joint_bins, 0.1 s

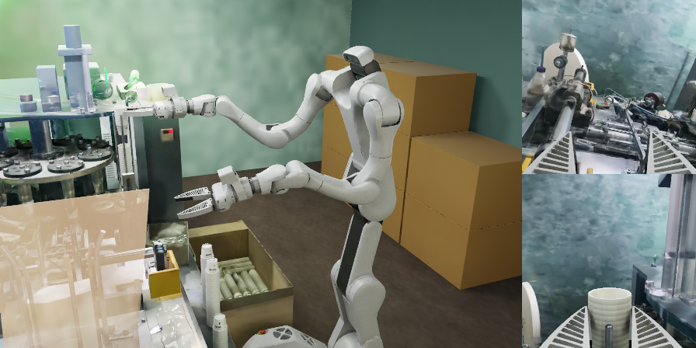R joints -45 -15 12 -102 7 -38 17, 681 -351 685, 100 8 0, 8 -99 7, 42. L joints 75 -7 1 -121 -10 41 2, 556 154 469, 97 -12 -23, -5 -96 28, 76. Base. Camera 756 1666 1132, -28 -90 -34, -95 30 0

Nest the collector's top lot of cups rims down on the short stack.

130 128 128 127 128 125 128 82 128 130 129 128 120 128 132 162 128 128 128
